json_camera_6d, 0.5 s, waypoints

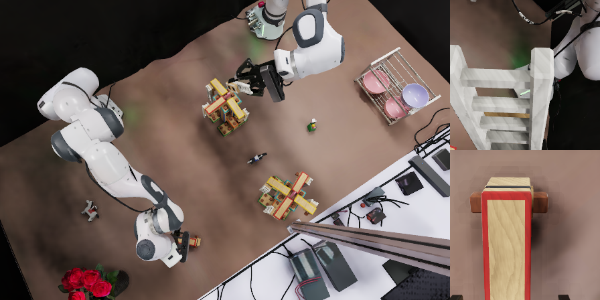R -216 430 1219, 16 26 95, -10 97 -24, 65. L 31 -226 893, -86 16 48, -45 -70 -56, 32. Camera 1329, 0 -23 -97
{"right": {"position": [-0.216, 0.430, 1.219], "rotation": [0.981, 0.053, -0.184, -0.098, 0.965, -0.242], "gripper": 0.065}, "left": {"position": [0.031, -0.226, 0.893], "rotation": [-0.248, 0.700, -0.669, -0.445, -0.696, -0.563], "gripper": 0.032}}

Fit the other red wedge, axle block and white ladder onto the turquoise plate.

{"right": {"position": [-0.207, 0.430, 1.226], "rotation": [0.971, 0.073, -0.228, -0.124, 0.968, -0.219], "gripper": 0.065}, "left": {"position": [0.031, -0.226, 0.893], "rotation": [-0.243, 0.706, -0.666, -0.449, -0.690, -0.568], "gripper": 0.000}}
